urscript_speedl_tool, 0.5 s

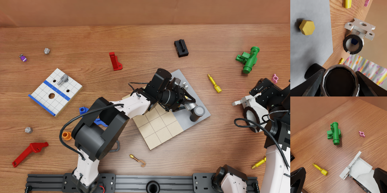R 416 627 262, 33 58 74, 82 22 -53, 94. L 180 794 275, 90 43 -7, 43 -87 25, 41. Camera 888, 0 93 36, 100 0 0

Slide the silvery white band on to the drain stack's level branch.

speedl(in_tool([0.000, 0.000, 0.000, 0.00, 0.00, 0.00]), a=5) # right
rq_move(0) # right
speedl(in_tool([0.000, 0.001, 0.001, 0.00, 0.00, 0.00]), a=5) # left
rq_move(255) # left
